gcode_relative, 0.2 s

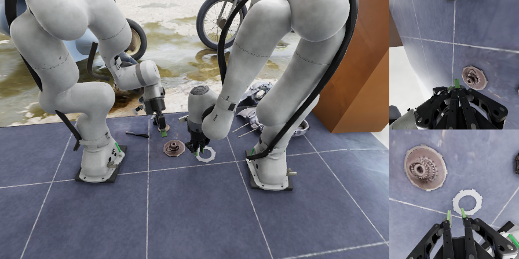R 14 -67 49, 0 0 -100, 61 -79 0, 31. L 62 99 110, -66 -26 -70, 64 29 -71, 0. Camera -610 -80 788, 72 4 -69, 5 -100 0

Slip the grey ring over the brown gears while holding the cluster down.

T1 G91 G1 X4.4 Y-2.2 Z-19.5 A-0.1 B-0.4 C0.0 S30.7
T2 G91 G1 X0.0 Y0.0 Z0.0 A0.0 B0.0 C0.0 S0.4
